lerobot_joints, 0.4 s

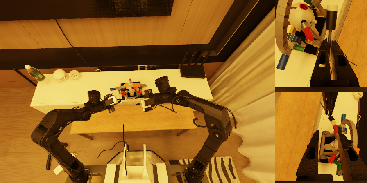R joints 45 86 -85 24 18 -76, 324 -21 294, 14 82 -56, 84 19 50, 26. L joints -28 84 -47 -23 -21 50, 369 101 190, 46 -74 -49, -89 -36 -30, 3. Camera 34 -14 982, 45 0 -89, -1 -100 0
{"right_j1.pos": 44.6, "right_j2.pos": 86.2, "right_j3.pos": -84.5, "right_j4.pos": 23.7, "right_j5.pos": 17.9, "right_j6.pos": -75.9, "right_grip.pos": 25, "left_j1.pos": -27.6, "left_j2.pos": 83.7, "left_j3.pos": -46.6, "left_j4.pos": -23.3, "left_j5.pos": -20.6, "left_j6.pos": 50.2, "left_grip.pos": 3}

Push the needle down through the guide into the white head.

{"right_j1.pos": 44.7, "right_j2.pos": 86.2, "right_j3.pos": -84.5, "right_j4.pos": 23.7, "right_j5.pos": 17.9, "right_j6.pos": -75.8, "right_grip.pos": 25, "left_j1.pos": -33.0, "left_j2.pos": 82.3, "left_j3.pos": -46.2, "left_j4.pos": -26.6, "left_j5.pos": -21.9, "left_j6.pos": 55.6, "left_grip.pos": 0}
